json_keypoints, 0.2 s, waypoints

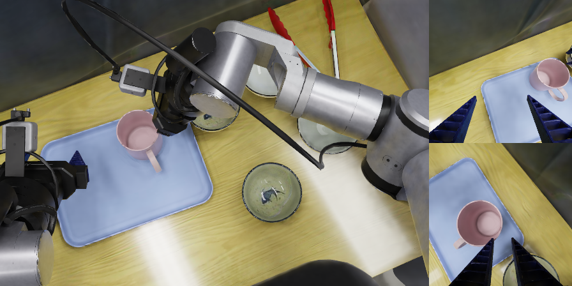R 480 -21 119, 26 43 -87, 83 -55 -2, 29. L 450 171 191, 64 -22 -74, -36 -93 -4, 79. Camera 167 -5 1014, 23 -10 -97, -38 -93 0
{"right": {"points": [448.9, -71.8, 223.3, 459.6, -7.0, 119.9, 500.7, -34.4, 118.8]}, "left": {"points": [373.3, 197.4, 279.9, 431.6, 125.1, 189.1, 467.7, 217.5, 193.0]}}

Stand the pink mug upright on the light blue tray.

{"right": {"points": [434.3, -101.6, 225.7, 447.1, -35.4, 123.3, 487.0, -65.7, 121.0]}, "left": {"points": [391.4, 173.0, 272.7, 435.7, 102.8, 175.5, 477.3, 180.6, 178.3]}}
